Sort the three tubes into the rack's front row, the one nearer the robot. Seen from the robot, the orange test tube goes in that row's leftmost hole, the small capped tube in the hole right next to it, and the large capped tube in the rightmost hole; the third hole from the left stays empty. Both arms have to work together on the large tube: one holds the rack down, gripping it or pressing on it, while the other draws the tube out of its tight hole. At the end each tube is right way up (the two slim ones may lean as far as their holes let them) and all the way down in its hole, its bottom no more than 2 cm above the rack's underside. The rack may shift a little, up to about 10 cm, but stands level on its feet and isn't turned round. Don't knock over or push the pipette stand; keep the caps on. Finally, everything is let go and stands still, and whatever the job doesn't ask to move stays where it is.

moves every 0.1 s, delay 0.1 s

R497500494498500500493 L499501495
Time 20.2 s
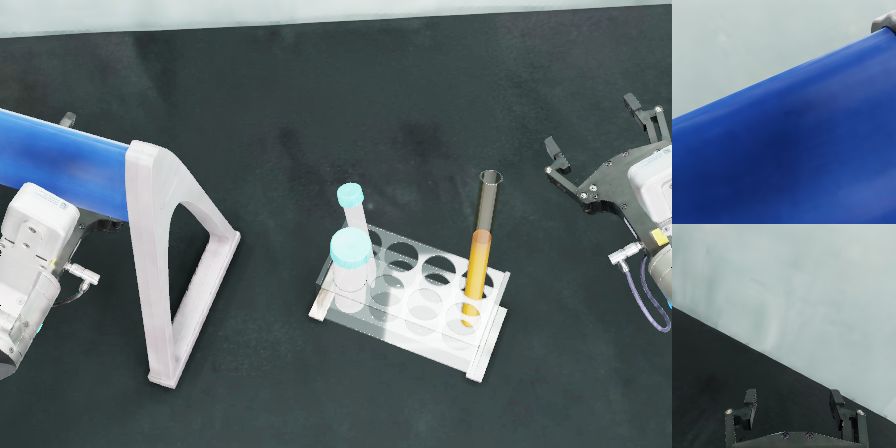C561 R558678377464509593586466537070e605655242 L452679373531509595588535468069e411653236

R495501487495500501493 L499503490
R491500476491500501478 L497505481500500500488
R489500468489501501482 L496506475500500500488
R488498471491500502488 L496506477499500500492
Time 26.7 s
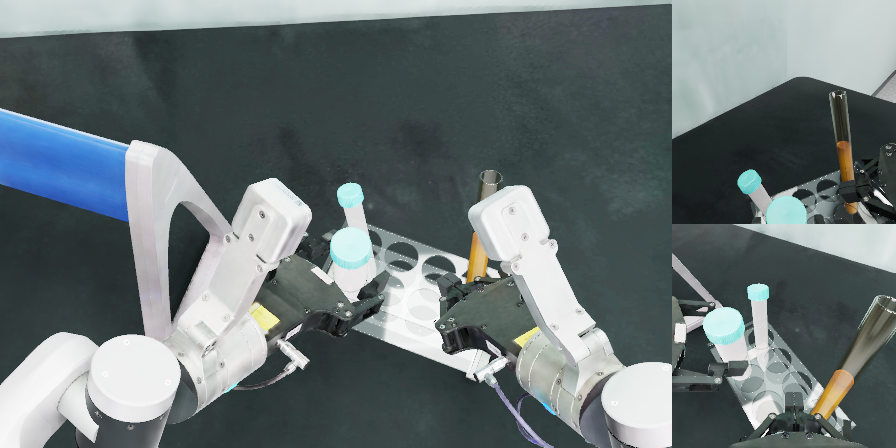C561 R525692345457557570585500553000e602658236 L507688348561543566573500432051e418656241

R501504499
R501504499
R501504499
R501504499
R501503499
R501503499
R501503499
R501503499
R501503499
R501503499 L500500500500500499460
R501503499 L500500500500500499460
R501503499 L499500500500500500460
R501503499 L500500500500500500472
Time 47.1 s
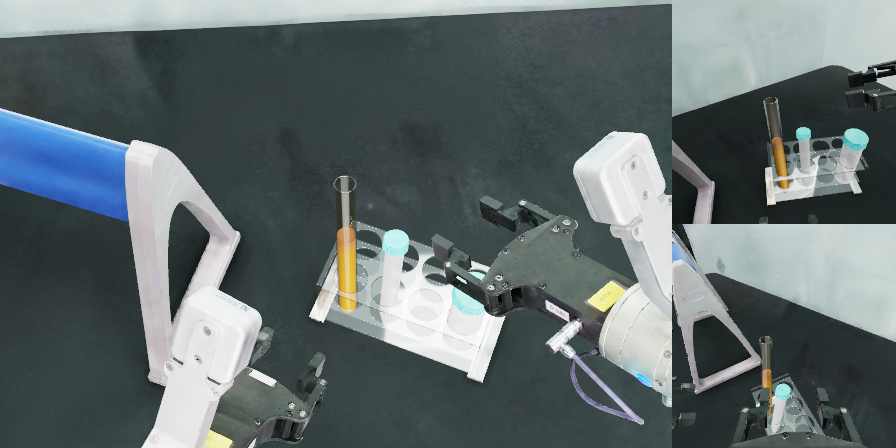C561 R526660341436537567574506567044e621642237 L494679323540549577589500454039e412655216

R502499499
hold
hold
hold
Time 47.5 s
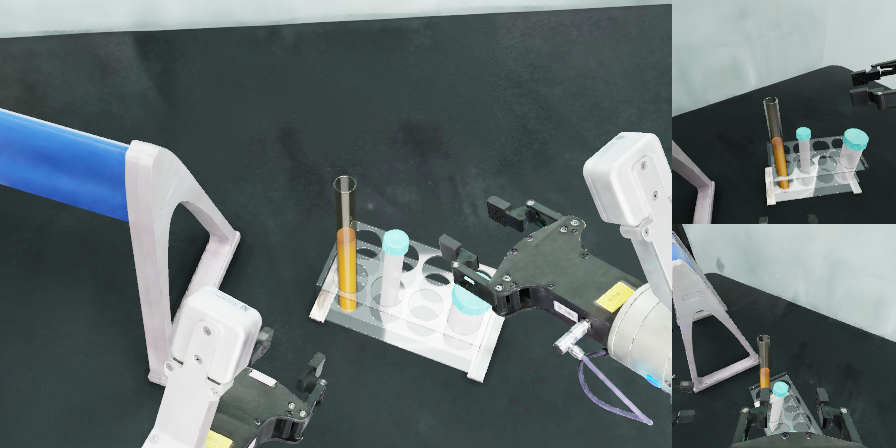C561 R527660341436537568574506567044e621642236 L494679323540549577589500454039e412655216

hold
hold
hold
hold
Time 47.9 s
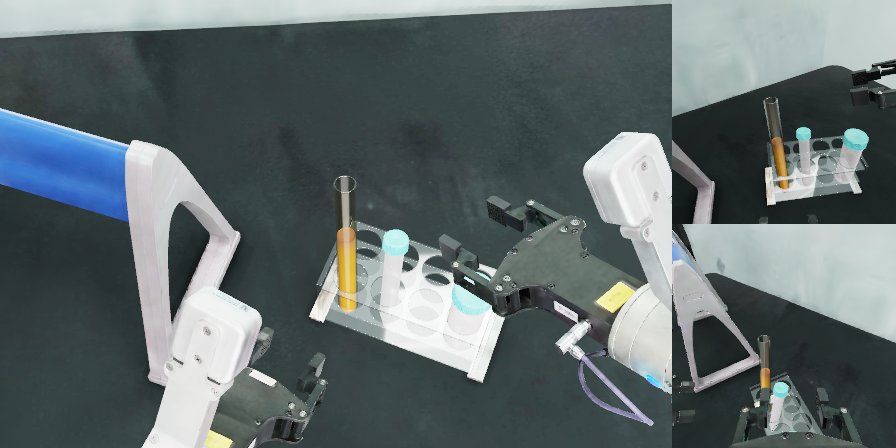C561 R527660340436537567574506567044e622641236 L494679323540549577589500454039e412655216

hold
hold
hold
hold
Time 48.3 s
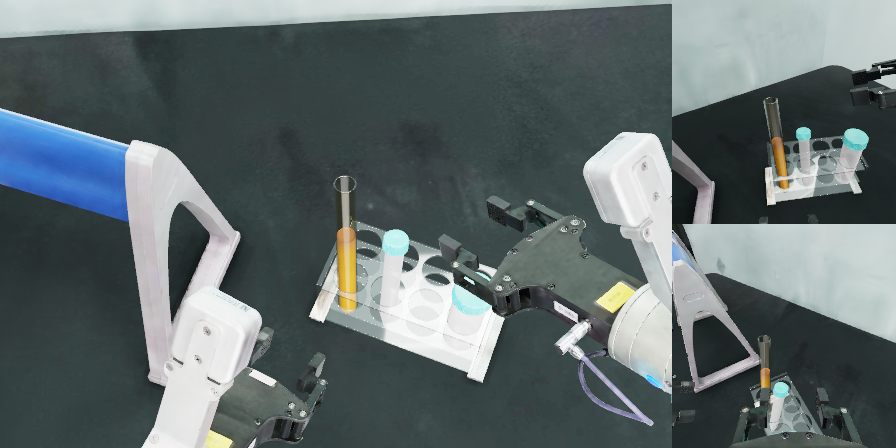C561 R527660340436537567574505567044e622641236 L494679323540549577589500454039e412655216

hold
hold
hold
hold
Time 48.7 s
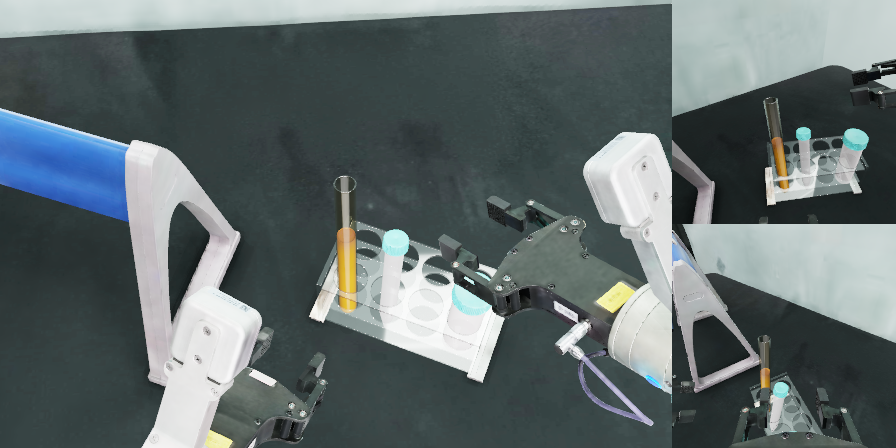C561 R527660340436537567574505567044e622641236 L494679323540549577589500454039e412655216

done
